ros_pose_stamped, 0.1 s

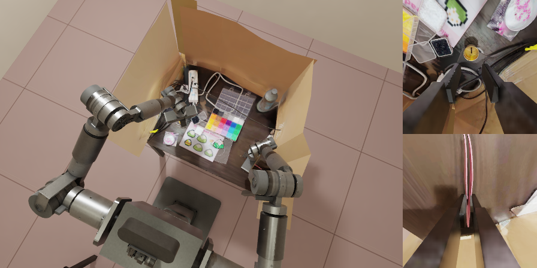R 480 -249 19, 4 -17 -99, 98 -17 7, 4. L 521 187 111, 13 12 -98, -66 75 0, 28. Camera 192 -77 1407, 22 10 -97, 42 -91 0
right_pose: {position: {x: 0.4801, y: -0.2488, z: 0.0193}, orientation: {x: 0.764, y: 0.640, z: -0.040, w: 0.076}}
right_gripper: {position: 0.0043}
left_pose: {position: {x: 0.5209, y: 0.1870, z: 0.1106}, orientation: {x: -0.350, y: 0.933, z: 0.032, w: 0.081}}
left_gripper: {position: 0.0279}

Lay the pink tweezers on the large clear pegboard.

right_pose: {position: {x: 0.4803, y: -0.2492, z: 0.0392}, orientation: {x: 0.763, y: 0.641, z: -0.042, w: 0.078}}
right_gripper: {position: 0.0000}
left_pose: {position: {x: 0.5208, y: 0.1870, z: 0.1105}, orientation: {x: -0.350, y: 0.933, z: 0.032, w: 0.081}}
left_gripper: {position: 0.0278}
